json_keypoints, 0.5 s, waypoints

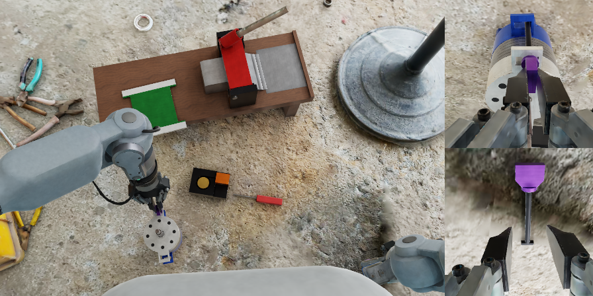R 138 -414 54, 6 -19 -98, 96 27 1, 30. L 282 152 142, -33 -6 -94, 14 -99 1, 8. Camera 104 7 1197, 29 -2 -96, -5 -100 0
{"right": {"points": [130.5, -391.5, 172.0, 113.8, -420.8, 54.1, 162.0, -407.3, 54.5]}, "left": {"points": [322.0, 158.8, 255.2, 283.8, 138.1, 142.4, 280.0, 165.7, 142.1]}}

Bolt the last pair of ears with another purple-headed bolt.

{"right": {"points": [135.5, -396.0, 143.8, 116.9, -424.1, 26.0, 165.4, -413.5, 26.3]}, "left": {"points": [321.6, 160.8, 254.3, 284.1, 135.6, 141.4, 278.8, 174.1, 141.3]}}
